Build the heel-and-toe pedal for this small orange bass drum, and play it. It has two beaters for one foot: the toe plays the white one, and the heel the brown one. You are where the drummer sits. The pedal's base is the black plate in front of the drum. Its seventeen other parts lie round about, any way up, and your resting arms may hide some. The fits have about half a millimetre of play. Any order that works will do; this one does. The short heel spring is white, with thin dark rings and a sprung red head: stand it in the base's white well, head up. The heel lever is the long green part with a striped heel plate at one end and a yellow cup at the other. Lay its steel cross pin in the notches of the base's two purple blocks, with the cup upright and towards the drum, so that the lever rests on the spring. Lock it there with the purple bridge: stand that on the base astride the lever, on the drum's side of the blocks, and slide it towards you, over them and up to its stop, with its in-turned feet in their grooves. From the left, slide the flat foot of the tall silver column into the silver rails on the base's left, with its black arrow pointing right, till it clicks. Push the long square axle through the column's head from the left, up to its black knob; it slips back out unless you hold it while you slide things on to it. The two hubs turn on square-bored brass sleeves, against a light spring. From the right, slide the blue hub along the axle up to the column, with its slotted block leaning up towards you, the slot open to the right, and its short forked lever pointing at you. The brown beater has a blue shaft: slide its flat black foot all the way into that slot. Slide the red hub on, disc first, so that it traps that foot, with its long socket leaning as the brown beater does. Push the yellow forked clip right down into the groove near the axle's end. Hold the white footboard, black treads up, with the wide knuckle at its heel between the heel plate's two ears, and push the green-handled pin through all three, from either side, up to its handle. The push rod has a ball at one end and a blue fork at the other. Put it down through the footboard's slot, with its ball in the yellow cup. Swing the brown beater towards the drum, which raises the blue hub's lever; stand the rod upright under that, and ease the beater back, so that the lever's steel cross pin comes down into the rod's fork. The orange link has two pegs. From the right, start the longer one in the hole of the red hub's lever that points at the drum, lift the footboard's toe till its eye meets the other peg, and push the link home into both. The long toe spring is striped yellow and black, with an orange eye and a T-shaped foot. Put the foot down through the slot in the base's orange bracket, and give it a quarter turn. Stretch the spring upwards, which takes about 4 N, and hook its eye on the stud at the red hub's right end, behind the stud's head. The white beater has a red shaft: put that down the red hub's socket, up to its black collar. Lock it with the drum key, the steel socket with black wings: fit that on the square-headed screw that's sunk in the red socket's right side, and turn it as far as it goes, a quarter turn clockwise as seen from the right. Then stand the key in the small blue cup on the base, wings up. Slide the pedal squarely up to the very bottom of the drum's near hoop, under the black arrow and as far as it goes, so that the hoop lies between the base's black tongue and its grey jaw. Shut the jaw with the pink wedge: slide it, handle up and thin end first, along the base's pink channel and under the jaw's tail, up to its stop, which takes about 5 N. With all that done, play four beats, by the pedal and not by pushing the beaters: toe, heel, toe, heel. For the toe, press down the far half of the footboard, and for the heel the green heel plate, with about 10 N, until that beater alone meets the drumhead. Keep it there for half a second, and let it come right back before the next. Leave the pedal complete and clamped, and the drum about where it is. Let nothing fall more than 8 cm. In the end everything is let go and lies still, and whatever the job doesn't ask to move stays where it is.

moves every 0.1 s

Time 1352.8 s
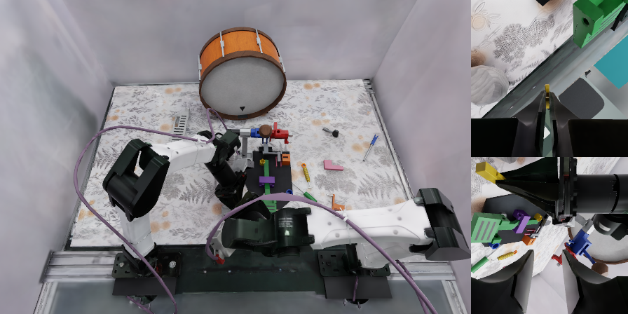C559 R505672318465570563450429550031 L500697320551573454575436482004

R488522482514490494500 L507485506488485494496
R490519483514491495500 L506485505490488494496
R492517484514491496500 L504486502492491494496
R494510490512494498500 L504486502493493494496
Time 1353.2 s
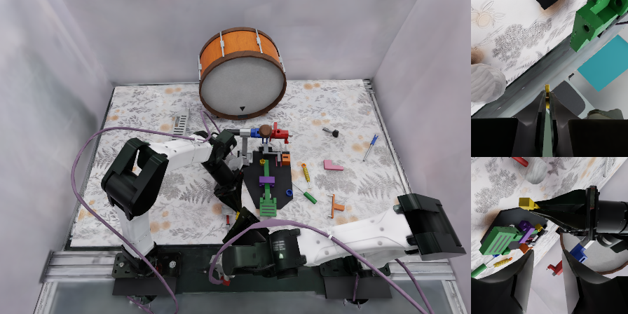C559 R503681311462568563439430538031 L501697321555570454576436493004

R496507493511496499500 L504486502495495494496
R497504495511497499500 L504486502496496494496
R498505494511497499500 L504487502497496494496
R499505494510497498500 L504487502497497494496
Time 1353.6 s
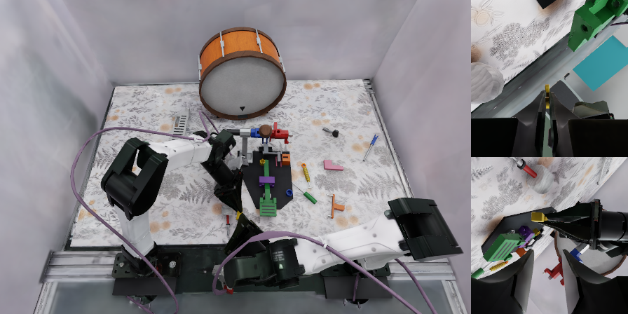C559 R502685308460565564436430531031 L501696321557568454576435497004

R500503496509498499500 L503488502498497495496
R500501497509499499500 L502490501499498496496
R500501497509499499500 L502493500
R501502497509499499500 L501497499
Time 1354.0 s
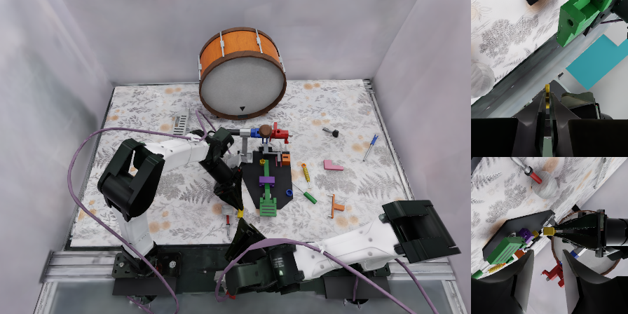C559 R502687306458564564434430527031 L502693321561565455573432500004

R502502498508499499500
R502499500508500500500 L499502499
R501496502507501500500 L499502500
R500495503507501500500
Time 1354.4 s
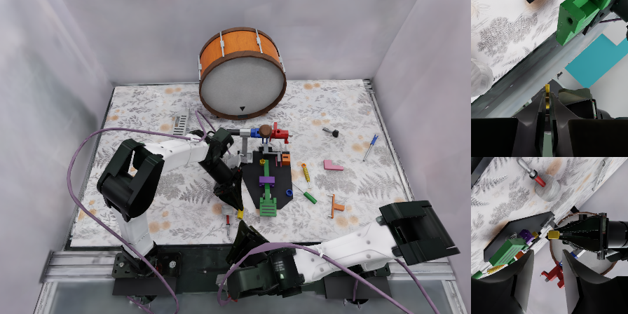C559 R502688305458564564433430525031 L502693321561565454573432500004

R501495503506501500500
R501496503506501500500
R501496502506502500500
R501497502504501500500
